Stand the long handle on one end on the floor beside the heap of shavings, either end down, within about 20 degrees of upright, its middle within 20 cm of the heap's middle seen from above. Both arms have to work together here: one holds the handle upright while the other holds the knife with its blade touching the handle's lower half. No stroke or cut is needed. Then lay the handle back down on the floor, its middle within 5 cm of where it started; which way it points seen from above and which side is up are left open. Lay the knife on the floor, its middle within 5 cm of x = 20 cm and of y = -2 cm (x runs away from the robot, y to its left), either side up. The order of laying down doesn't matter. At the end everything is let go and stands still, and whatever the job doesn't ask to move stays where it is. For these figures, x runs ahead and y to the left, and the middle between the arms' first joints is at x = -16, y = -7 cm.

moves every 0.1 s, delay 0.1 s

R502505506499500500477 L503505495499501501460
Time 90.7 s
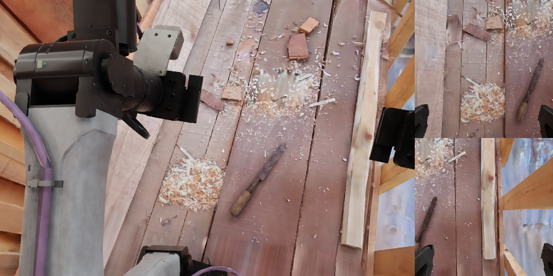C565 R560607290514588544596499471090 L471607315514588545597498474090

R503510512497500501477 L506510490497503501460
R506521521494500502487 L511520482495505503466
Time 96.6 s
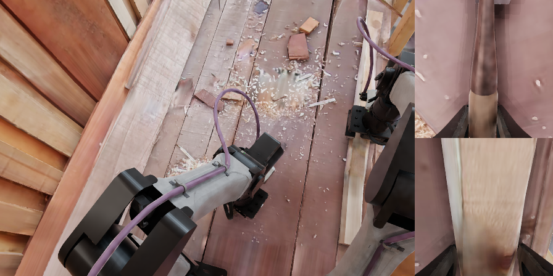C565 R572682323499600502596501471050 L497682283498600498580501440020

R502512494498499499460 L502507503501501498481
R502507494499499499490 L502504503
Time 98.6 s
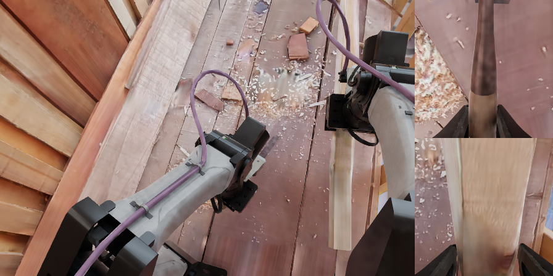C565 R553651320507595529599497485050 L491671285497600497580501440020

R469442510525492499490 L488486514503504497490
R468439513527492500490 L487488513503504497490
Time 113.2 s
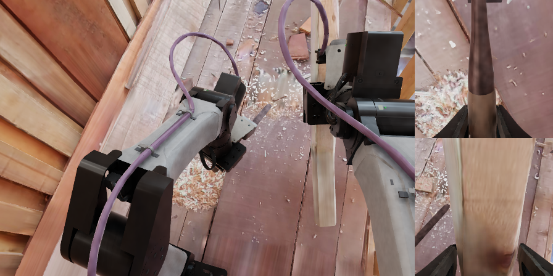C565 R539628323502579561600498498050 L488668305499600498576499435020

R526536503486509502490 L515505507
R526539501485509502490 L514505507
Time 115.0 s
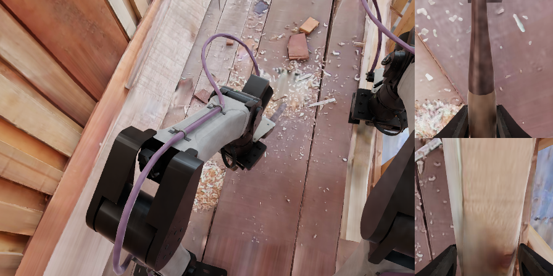C565 R569662324504599514596500472050 L498673307499600499576500435020

R502521489491500502490 L502502502
R504523489490500503490 L502502502
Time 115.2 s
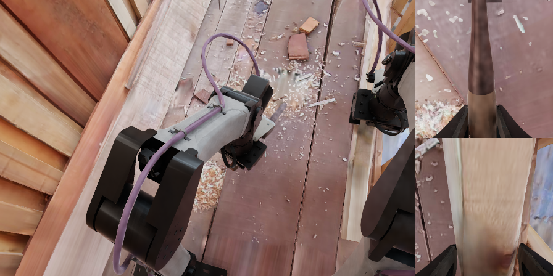C565 R569662324504599513596500472050 L498673308500600499576500435020

R504524488490501503490 L501501501
R502522487491500503490
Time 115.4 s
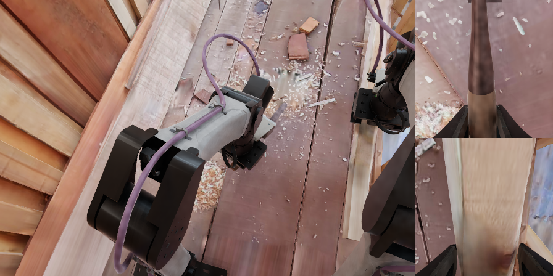C565 R570663324504599512596500472050 L499673308500600499576500435020

R499520486492500502490
R497517488493499502490
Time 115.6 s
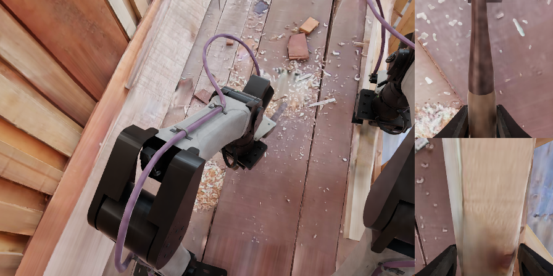C565 R571664324503599510596500471050 L499673308500600500576500435020

R497517488493499502490
R497517488493499502490
R497517488493500502490
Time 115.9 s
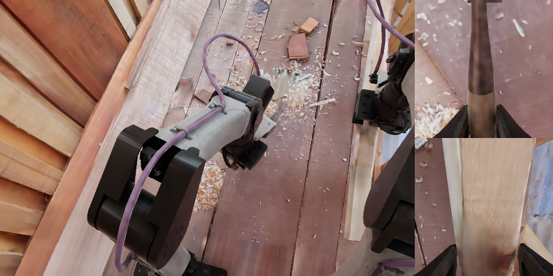C565 R571664324503599510596500471050 L499673308500600500576500435020

R497516489493500502490
R497513490494500502490
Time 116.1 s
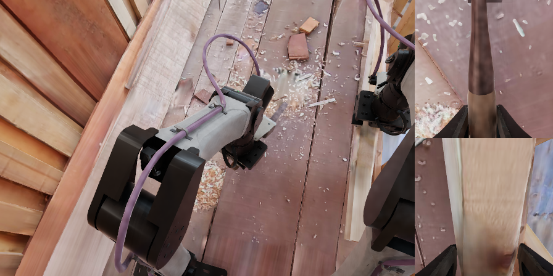C565 R571666323503600509596500472050 L499673308500600500576500435020

R497509491496500501490
R498504494
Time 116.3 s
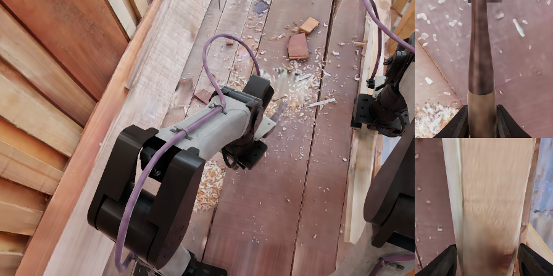C565 R571668322502600506596500472050 L499673308500600500576500435020

R499501496
hold
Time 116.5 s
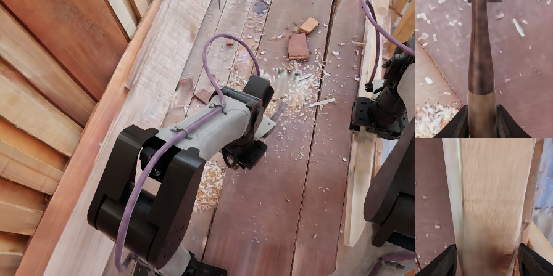C565 R570669321502600504596500472050 L499673308500600500576500435020

R500498501
R500498501
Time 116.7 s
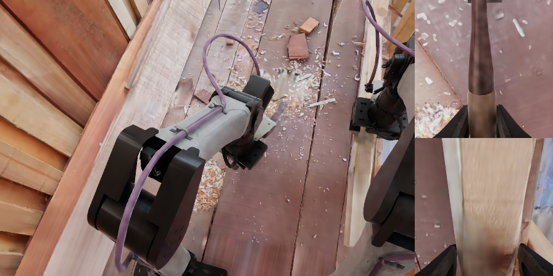C565 R570669321501600503596500472050 L499673308500600500576500435020

R500498501
R500498501
R500498501
R500498502
R500497502
R501497502
R502505502 L500505500
R502512502 L500510500
R504521502500500500490 L500517500
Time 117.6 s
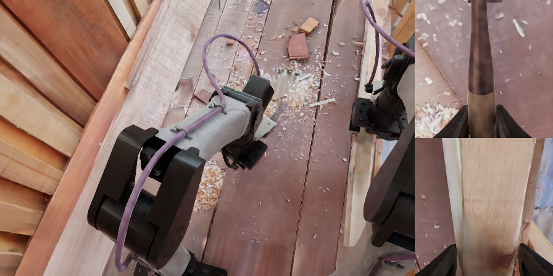C565 R570670321502600504596499472050 L499673308500600500576500435020

R505528502 L499523498
R505531502 L498525497
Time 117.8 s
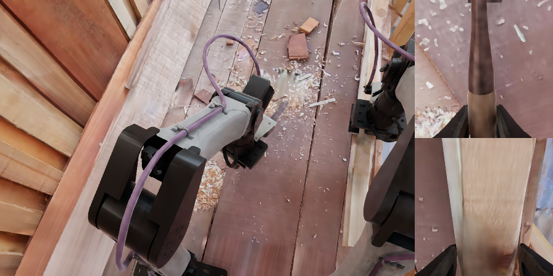C565 R571671321502600505596499472050 L499675309500600501576500435020

R505534501 L499523498
R502531499497500501490 L500518499
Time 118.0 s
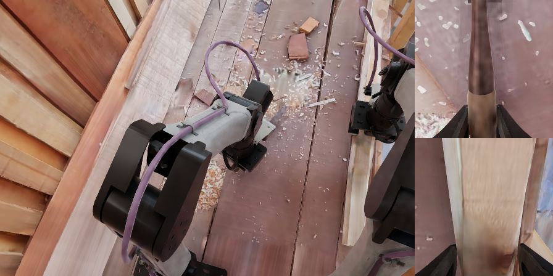C565 R571675321502600505596499471050 L499678308500600500576500435020

R502526500 L500515499
R501521500 L499513498
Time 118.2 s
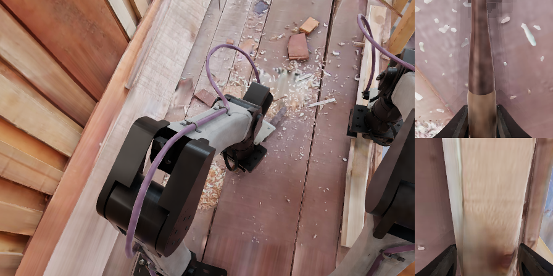C565 R572678321502600504596499471050 L499680308500600500576500435020

R501518499 L499512498
R500515498498500501514 L498510497498500501515
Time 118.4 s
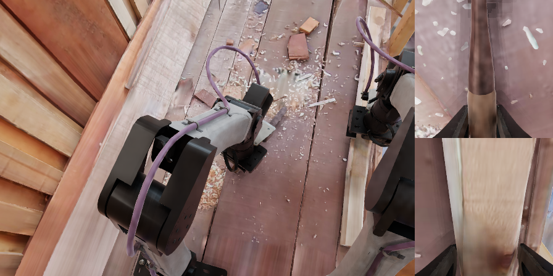C565 R572679322502600505596499471050 L499681309500600501576500435020

R500514498498500501514 L498509496498500501515
R500513497498500501513 L498507496498500501514
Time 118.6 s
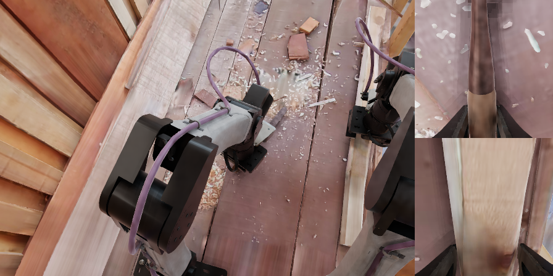C565 R572680322503600505596499471056 L499682309500600501576500435027

R499513496497500502500 L498507496
R499513495497500502500 L498507496
